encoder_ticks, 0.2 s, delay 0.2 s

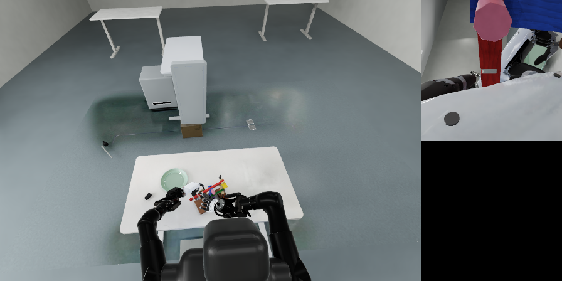R joints 98 1 -24 85 109 -24 23, 426 98 181, 77 64 -4, 6 -13 -99, 39, tips -27 113 187, -32 174 207, -38 125 157, -59 130 148, -79 136 140. L joints -66 15 21 -43 51 5 -23, 482 88 67, -24 -66 -71, 94 -34 0, 55, tips 9 104 197, 10 191 202, 23 127 151, 45 133 146, 66 138 140. Camera -45 34 1238, 65 -2 -76, -5 -100 -2
3163,2057,1773,3016,3287,1777,2305,39,-27,113,187,-32,174,207,-38,125,157,-59,130,148,-79,136,140,1302,2220,2290,1555,2624,2108,1791,55,9,104,197,10,191,202,23,127,151,45,133,146,66,138,140

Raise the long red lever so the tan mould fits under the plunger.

3163,2057,1774,3016,3288,1776,2306,26,-27,115,186,-32,168,206,-38,125,157,-59,130,148,-79,136,140,1302,2220,2290,1555,2624,2108,1791,9,9,104,197,10,191,202,23,127,151,45,133,146,66,138,140
